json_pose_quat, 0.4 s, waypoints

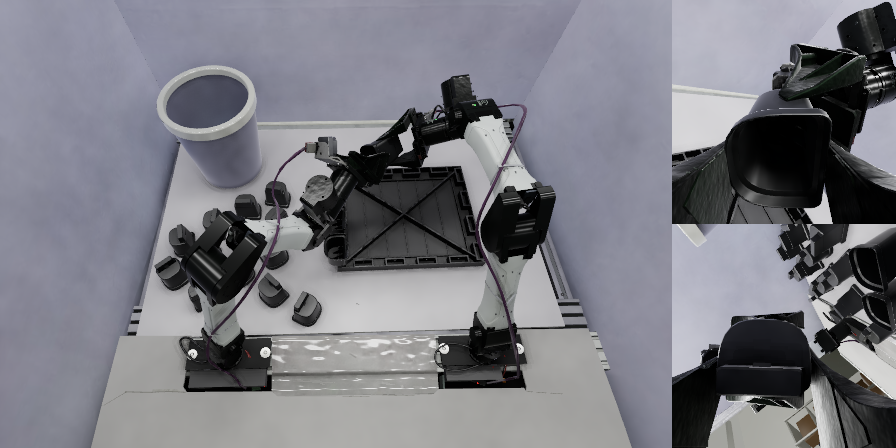R 417 -81 279, 13 86 -49, -48 -37 -79, 63. L 403 -54 279, 81 -53 25, -55 -56 62, 60. Camera -169 45 960, 49 0 -87, -2 -100 -1
{"right": {"position": [0.417, -0.081, 0.279], "rotation": [0.501, -0.826, 0.249, 0.071], "gripper": 0.063}, "left": {"position": [0.403, -0.054, 0.279], "rotation": [0.470, 0.613, 0.037, 0.634], "gripper": 0.060}}

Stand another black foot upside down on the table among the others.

{"right": {"gripper": 0.022}, "left": {"gripper": 0.086}}
